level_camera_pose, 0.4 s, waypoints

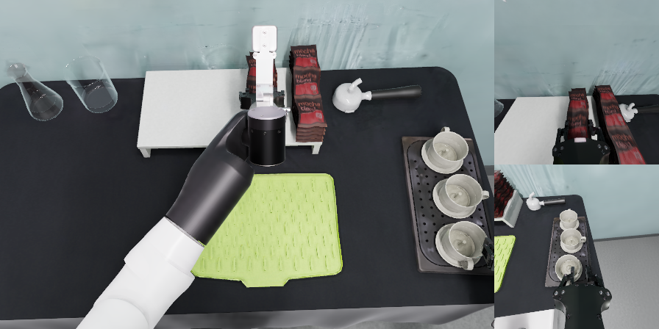R 452 756 191, 7 68 73, 100 0 -10, 28. L 14 709 511, -1 62 78, 100 0 2, 52. Camera 862, -2 90 44, 100 2 0
R613689298507568573600500490028 L503677378499562578600500502052

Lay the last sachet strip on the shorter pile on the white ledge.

R613689298506568573600500492028 L506675385498561579600500502012
